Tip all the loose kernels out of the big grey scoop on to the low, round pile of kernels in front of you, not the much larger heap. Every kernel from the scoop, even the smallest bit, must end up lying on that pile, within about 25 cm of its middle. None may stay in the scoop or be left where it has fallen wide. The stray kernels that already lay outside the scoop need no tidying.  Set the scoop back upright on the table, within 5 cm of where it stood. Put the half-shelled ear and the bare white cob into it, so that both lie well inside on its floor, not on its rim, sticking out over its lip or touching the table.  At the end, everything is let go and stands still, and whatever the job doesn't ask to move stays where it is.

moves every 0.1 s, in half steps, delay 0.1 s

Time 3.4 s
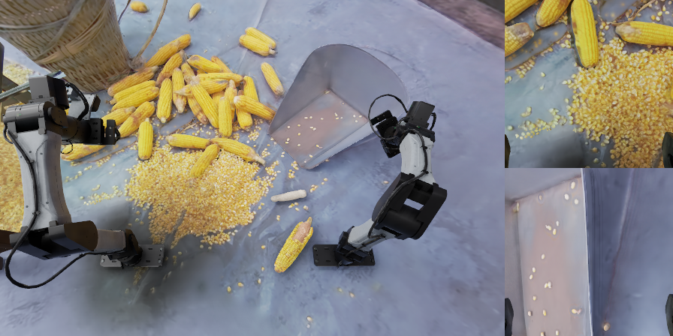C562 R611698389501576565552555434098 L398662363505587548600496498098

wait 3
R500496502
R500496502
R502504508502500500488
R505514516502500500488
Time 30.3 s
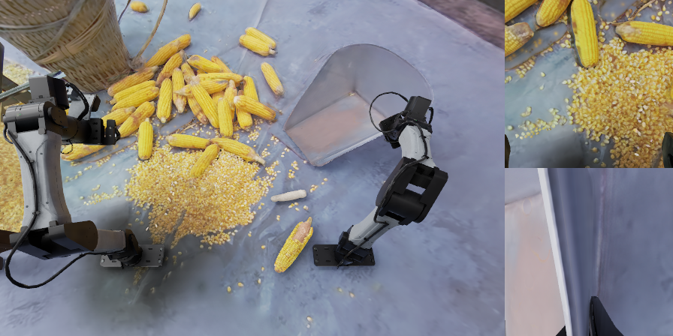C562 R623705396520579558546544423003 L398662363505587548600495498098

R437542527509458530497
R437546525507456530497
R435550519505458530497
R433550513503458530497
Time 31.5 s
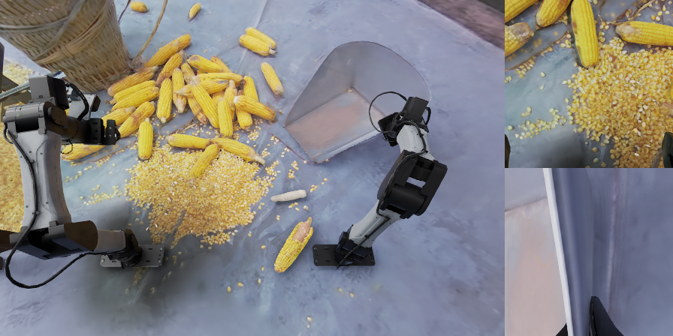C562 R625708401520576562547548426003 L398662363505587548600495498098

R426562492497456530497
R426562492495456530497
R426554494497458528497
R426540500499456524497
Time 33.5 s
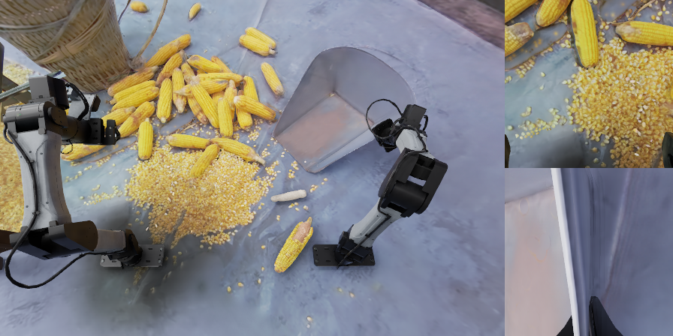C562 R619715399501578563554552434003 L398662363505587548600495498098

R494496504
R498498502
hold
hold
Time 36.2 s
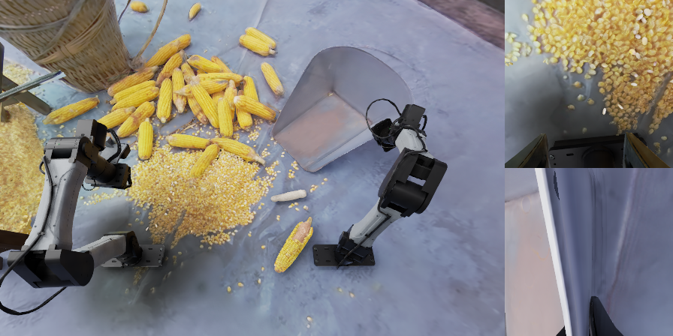C562 R617715400499578563552554434003 L408691336507599513599495488043

L510544451484502505500
L510544451484502505487
L511552447482502505487
L513564439478502505493
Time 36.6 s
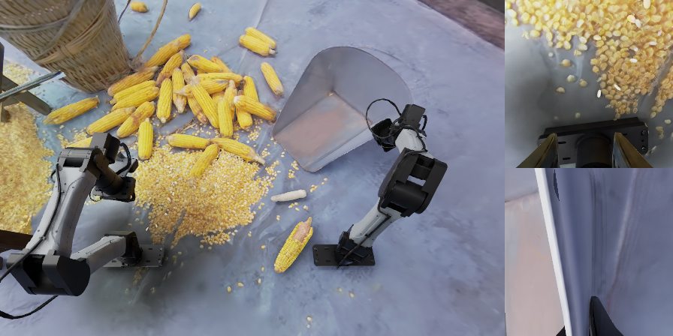C562 R617715400499578563552554434003 L411700327506600502599494485030

L508548456484500505500
L505546474492500504500
L503548486496500502500
L501550484
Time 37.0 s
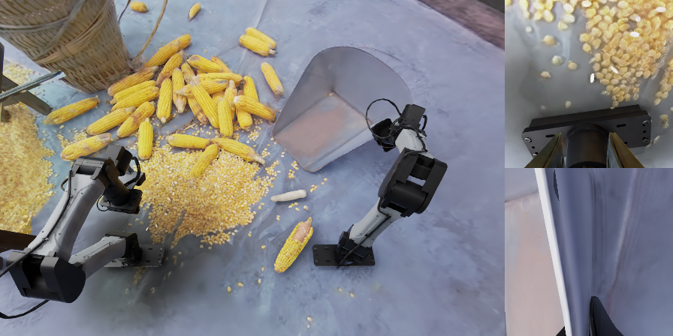C562 R617715400499578563552554434003 L413707322505600495599494484030

L499544484
L499534486496500502500
L500522490
L500520492
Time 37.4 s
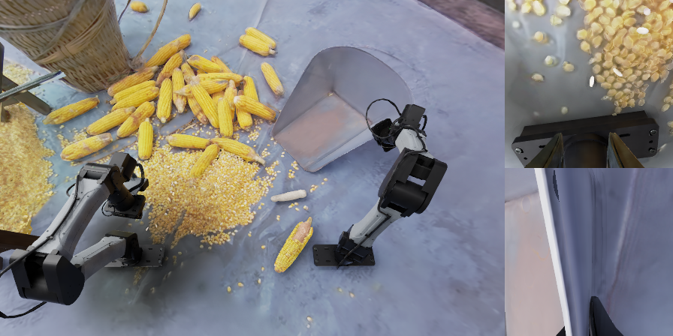C562 R617715400499578563552554434003 L413714320505600493599494484030

L500522494
L500524494
L500522494
L500522494
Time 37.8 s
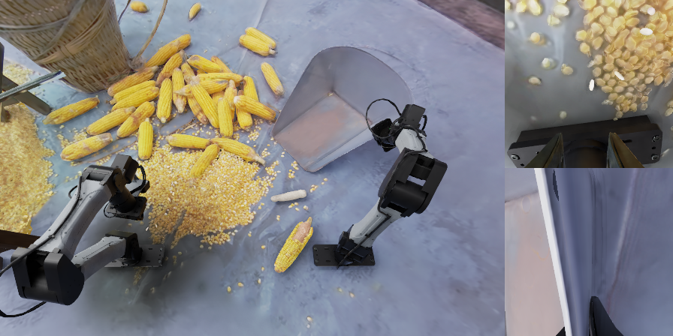C562 R617715400499578563552554434003 L413716320505600493599494484030

L500520494
L500514494
L500510494
L500508496
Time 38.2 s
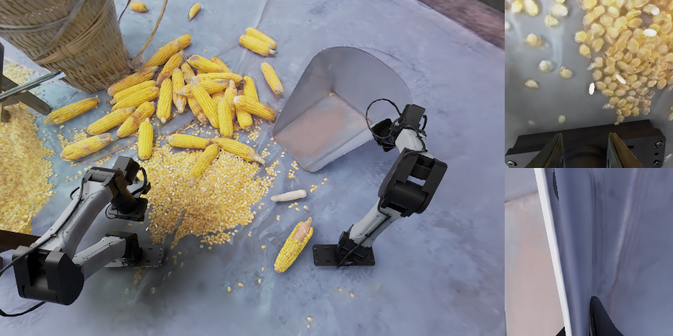C562 R617715400499578563552554434003 L413718320505600493599494484030

L500506496
L500506496
L498506496
L498504496
hold
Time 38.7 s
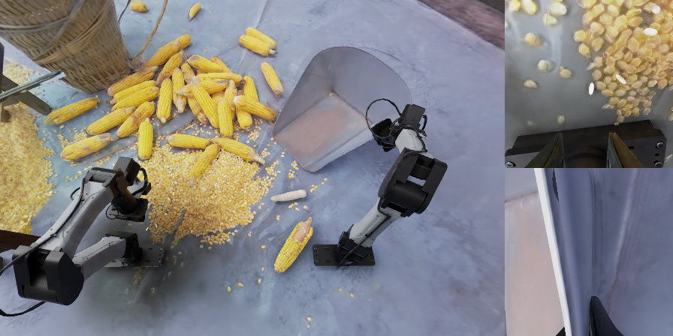C562 R617715400499578563552554434003 L413719320505600492599494484030

hold
hold
L500518500502504502500
L502536498502510500500
L504556492500516500500
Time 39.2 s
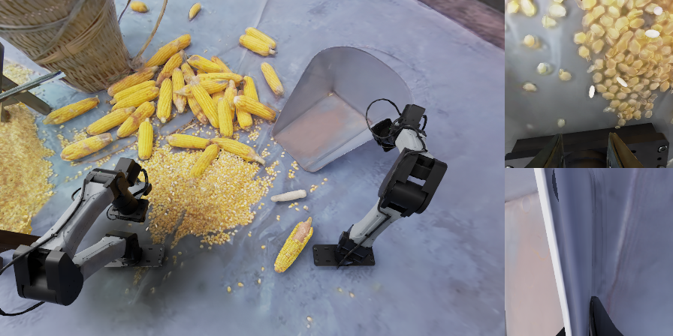C562 R617715400499578563552554434003 L413721320504600493598495483030

L503568488498520500500
L503562488496520500495
L499550488494516500495
L500532492496512500500
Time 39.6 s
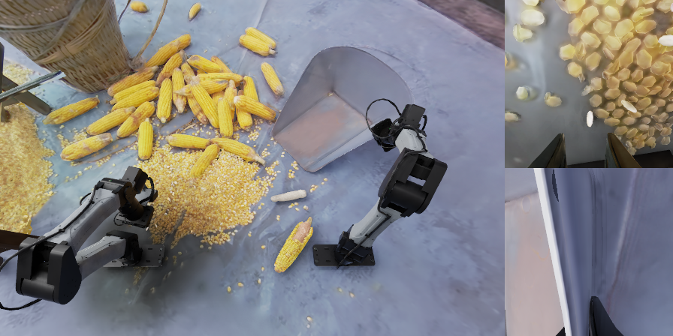C562 R617715400499578563552554434003 L414732319504600494597495477026

L500522494496508500500
L500518496498506500500
L498518498498506500500
L498518496496506500500
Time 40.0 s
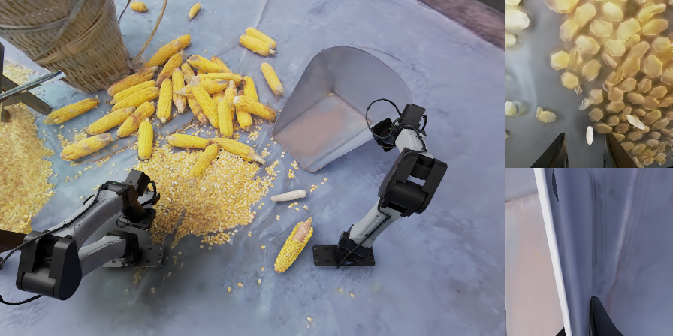C562 R617715400499578563552554434003 L414736318504600494597494474025

L498516496496506500500
L498512496496504500495
L498506496498504500495
L500502498498504500494
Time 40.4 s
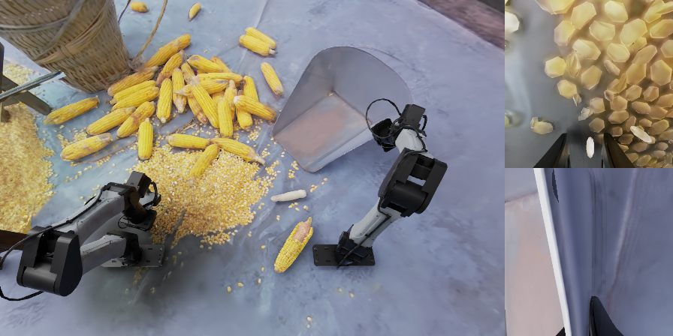C562 R617715400499578563552554434003 L414738318504600493596494474021

L500500498498504500494
L500500500498504500494
L500500500498502500494
L500500500500502500495
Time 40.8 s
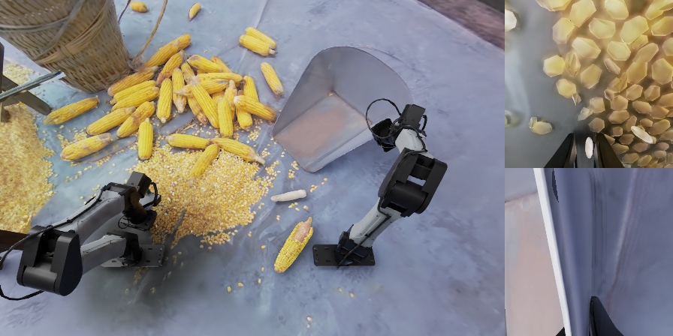C562 R617715400499578563552554434003 L414738318504600492596494473012

L500498502500502500495
L500498502500502500495
L500498502500502500495
hold
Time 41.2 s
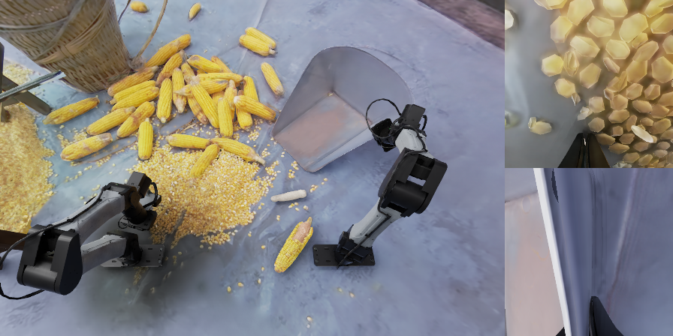C562 R617715400499578563552554434003 L414738317504600492596494472003

hold
hold
L500482502500500500507
L500466502
L502436510
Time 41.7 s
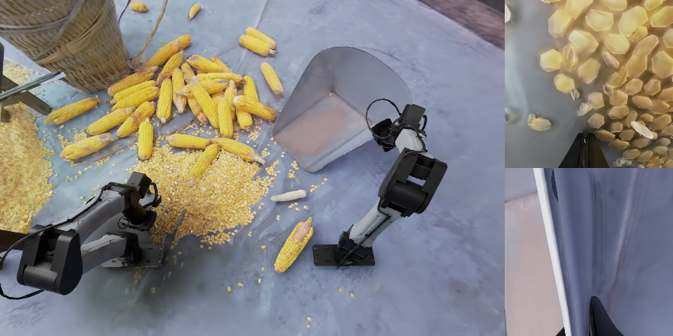C562 R617715400499578563552554434003 L414738316503599490596494472003

L505414522510500498500
L505402528512498497500
L505400528510498498500
L505418524510498498500
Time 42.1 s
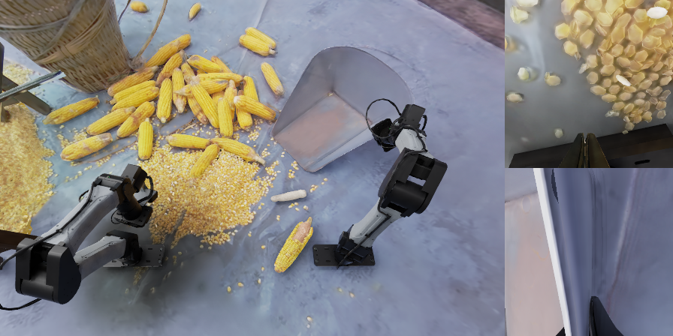C562 R617715400499578563552554434003 L414724317503599489596494472003

L505434522510500498500
L503460514506498498500
L503478512506498498500
L500488506
